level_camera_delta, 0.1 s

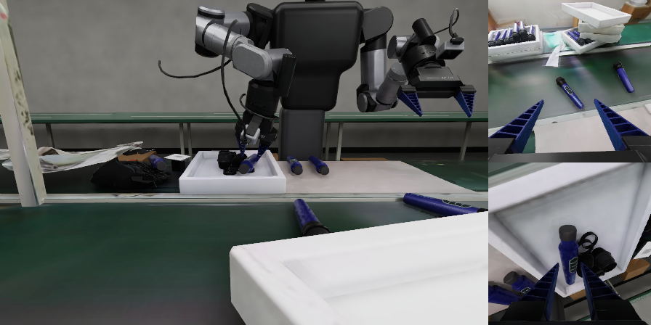R 18 188 776, -17 95 27, -94 -24 24, 45. L 476 43 620, -12 60 -79, -99 -1 15, 103. Camera 262, 0 26 97, 100 0 0

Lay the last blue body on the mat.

R499510504500500500499
